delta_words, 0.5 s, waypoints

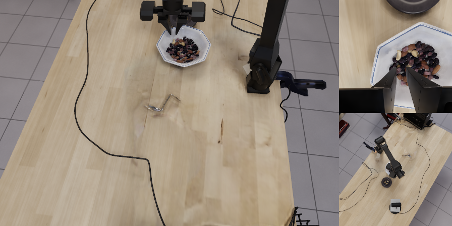R 13 520 554, 4 100 -3, 100 -4 -8, 14. Camera 597, 0 89 45, 100 0 0

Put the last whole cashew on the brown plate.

R right 3 down 46 tipaway 0 open 2
